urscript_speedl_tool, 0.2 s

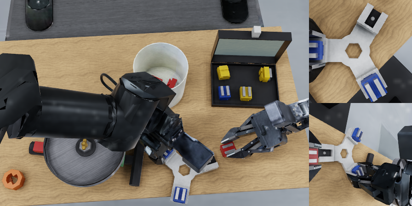R 180 825 234, -78 57 -26, -31 0 95, 28. L 26 863 233, 13 99 -12, -67 0 -74, 40. Camera 895, 0 92 39, 100 0 0

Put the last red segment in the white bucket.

speedl(in_tool([0.156, 0.029, -0.114, -0.07, -0.18, 0.11]), a=5) # right
rq_move(255) # right
speedl(in_tool([0.000, 0.000, 0.000, 0.00, 0.00, 0.00]), a=5) # left
rq_move(254) # left
